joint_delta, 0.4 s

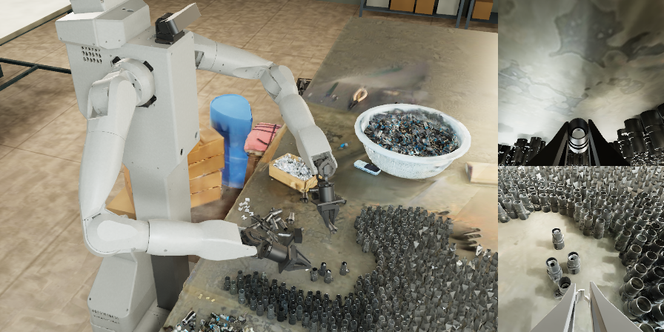R joints -21 -52 49 95 -56 -12 -13, 650 -233 91, 83 31 -46, 36 -93 2, 14. L joints 64 33 -94 -76 -115 -42 -7, 663 42 44, 26 -34 -91, 80 60 0, 19. Camera 899 -1446 1310, -29 77 -56, 94 35 0

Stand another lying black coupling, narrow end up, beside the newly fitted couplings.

R494517506487514502494496 L500500500500500500500496
